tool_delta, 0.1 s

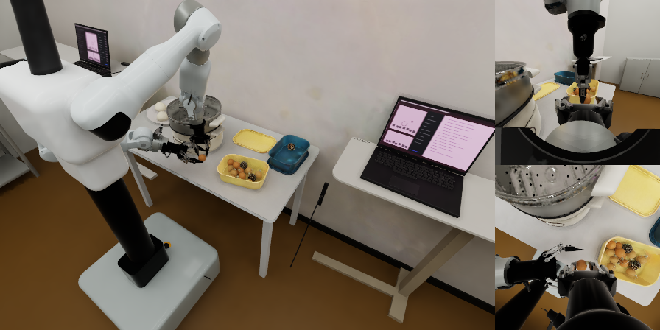R -216 790 930, 0 100 0, 100 0 -5, 40. L -216 794 929, 95 31 -4, -4 0 -100, 86. Camera 913, 0 68 74, 100 0 0

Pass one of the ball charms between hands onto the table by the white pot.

R500500500500500500484 L502498500500500500499
